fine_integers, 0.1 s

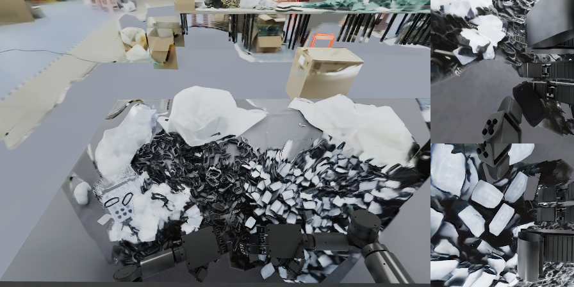R 316 -187 52, 17 2 -98, -52 -85 -11, 61, tips -59 -56 143, -75 -126 141, -51 -144 139, -6 -90 63. L 308 12 50, 13 7 -99, 72 -69 4, 22, tips -57 93 118, -60 125 120, -32 136 121, -11 105 32. Base. Camera 56 -1 831, 71 0 -70, 0 -100 0
31573,-18706,5226,-29485,8465,-2504,6089,-5867,-5642,14263,-7511,-12636,14134,-5074,-14411,13919,-565,-8977,6308,30768,1171,4979,-28674,-12246,-2249,2156,-5660,9273,11777,-6043,12532,11994,-3197,13589,12089,-1102,10472,3247,0,0,0

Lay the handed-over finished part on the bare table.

31572,-18706,5226,-29488,8467,-2487,6351,-5866,-5711,14225,-7500,-12617,14127,-5069,-14403,13916,-557,-8995,6371,30939,1099,3868,-28684,-12265,-2294,2085,-5663,9297,11749,-6045,12537,11997,-3206,13611,12099,-1105,10472,3234,-3,1,5
